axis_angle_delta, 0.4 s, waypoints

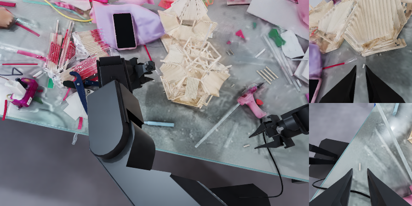R 297 -10 42, -12 60 -79, 98 21 1, 34. L 569 308 40, 26 -74 -62, -95 -8 -30, 22. Camera 152 368 699, 42 -9 -90, -10 -99 5

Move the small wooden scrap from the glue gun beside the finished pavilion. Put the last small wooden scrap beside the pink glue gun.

right position: -0.3 1.0 -2.5; rotation: -0.54 0.48 -0.70 0.3; gripper: 3.5
left position: 0.0 -1.1 -2.5; rotation: 0.39 0.92 0.06 0.3; gripper: 2.3
